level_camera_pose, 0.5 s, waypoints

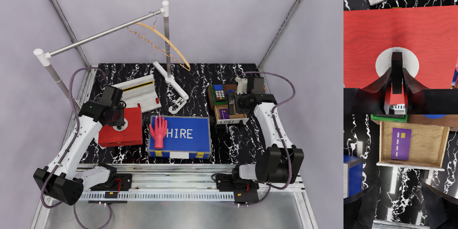R 319 789 481, -9 85 52, 99 1 15, 67. L -238 754 396, -2 88 47, 100 1 4, 14. Camera 947, 0 86 50, 100 0 0
R580697370491585552599501515067 L440688349498588547600501504014

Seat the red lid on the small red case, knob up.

R580697370491585552599501515068 L443708351503589546600498497000
